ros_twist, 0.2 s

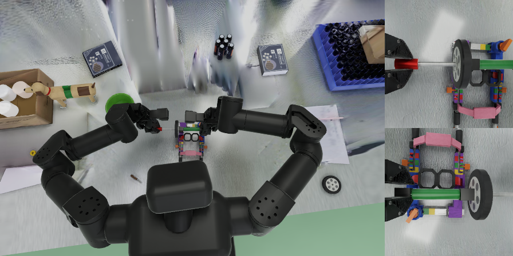R 381 -96 106, 2 25 -97, 100 -5 1, 20. L 392 122 113, -1 -26 -96, -100 4 0, 18. Camera 43 -41 1224, 30 -1 -96, -4 -100 -1

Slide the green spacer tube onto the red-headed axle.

right_twist: {linear: {x: -0.002, y: 0.000, z: 0.001}, angular: {x: 0.00, y: 0.00, z: 0.00}}
right_gripper: {position: 0.000}
left_twist: {linear: {x: -0.008, y: -0.107, z: 0.002}, angular: {x: 0.00, y: 0.00, z: 0.00}}
left_gripper: {position: 0.000}
